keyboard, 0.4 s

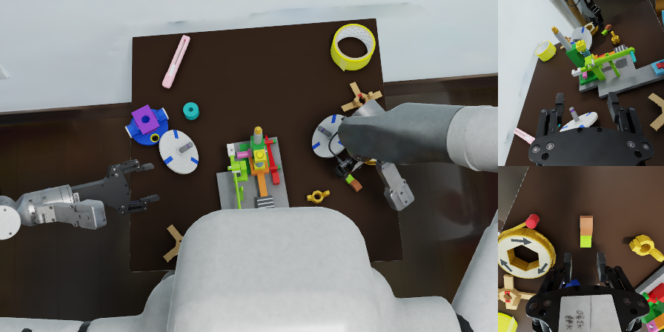R 212 1236 359, 0 100 -1, -79 0 -62, 30. L -187 1100 292, 91 28 30, 13 50 -85, 53. Camera 1291, 0 96 28, 100 0 0

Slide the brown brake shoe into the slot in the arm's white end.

R> f20
